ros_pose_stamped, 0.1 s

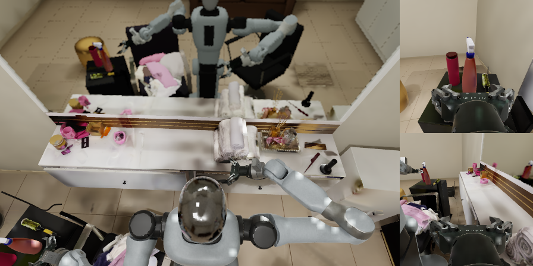R 315 -67 172, 15 88 -45, 99 -17 0, 102. L -80 793 68, 18 89 -42, 98 -19 0, 101. Camera -175 -5 1260, 56 3 -83, 5 -100 -1
right_pose: {position: {x: 0.3151, y: -0.0671, z: 0.1723}, orientation: {x: -0.652, y: -0.548, z: -0.400, w: 0.338}}
right_gripper: {position: 0.1018}
left_pose: {position: {x: -0.0800, y: 0.7927, z: 0.0678}, orientation: {x: -0.649, y: -0.536, z: -0.418, w: 0.342}}
left_gripper: {position: 0.1009}

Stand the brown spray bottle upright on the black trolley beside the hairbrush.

finished: true
